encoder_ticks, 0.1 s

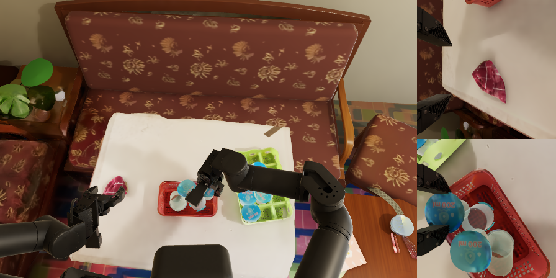R joints -87 -29 104 -103 5 15 72, 416 -16 79, 0 3 -100, 50 87 3, 54. L joints 11 122 -31 -146 -69 18 -36, 370 339 142, 64 3 -77, -4 100 1, 85. Camera 58 -40 1220, 45 3 -90, 6 -100 0
1058,1714,3232,881,2102,2220,2865,54,2178,3441,1699,392,1266,2258,1637,85

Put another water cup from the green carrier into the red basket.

1063,1714,3234,879,2105,2221,2862,65,2178,3441,1699,392,1266,2258,1637,85
